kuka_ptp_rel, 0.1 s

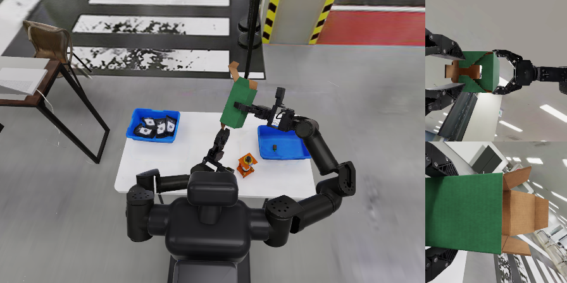R joints -59 -60 43 -98 -119 40 5, 562 -106 463, 50 85 -19, 56 -48 -68, 93. L joints -42 22 -86 -93 -31 37 69, 474 -54 357, 62 -32 72, 55 -48 -68, 44. Camera -150 -28 1323, 50 3 -86, 5 -100 -1

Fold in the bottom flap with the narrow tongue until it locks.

R: GRIP(52.2)
L: PTP_REL {A1 -0.42, A2 1.12, A3 0.40, A4 0.80, A5 0.66, A6 -2.05, A7 0.50}
L: GRIP(38.1)
